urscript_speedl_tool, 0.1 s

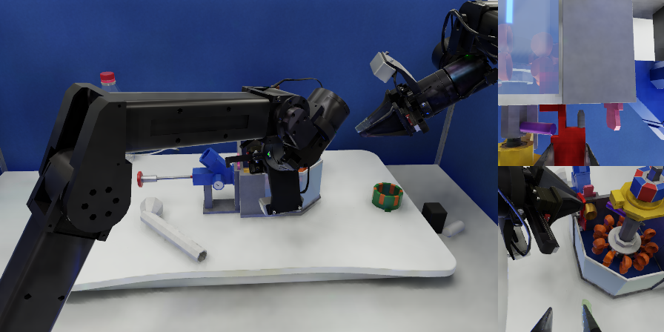R 199 263 612, -81 58 13, 16 1 99, 18. L 26 330 642, -25 50 83, -96 -1 -29, 22. Camera 465, 0 48 88, 100 0 0

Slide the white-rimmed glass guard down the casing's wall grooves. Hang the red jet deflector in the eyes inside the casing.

speedl(in_tool([0.000, 0.000, 0.000, 0.00, 0.00, 0.00]), a=5) # right
rq_move(201) # right
speedl(in_tool([0.005, 0.000, 0.001, 0.00, 0.00, 0.00]), a=5) # left
rq_move(255) # left
